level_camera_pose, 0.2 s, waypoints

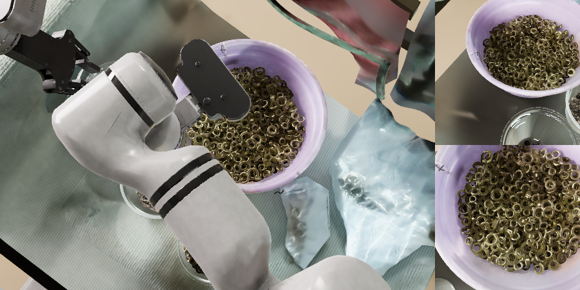R -45 647 138, 8 99 7, 60 1 -80, 26. L -185 605 255, 46 88 -3, -8 0 -100, 25. Camera 800, 1 97 25, 100 -1 0
R489662285508599507560501420026 L454651314546588497492500400025

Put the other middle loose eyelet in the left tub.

R494659286506600503552500415026 L454651314546588496492500400026
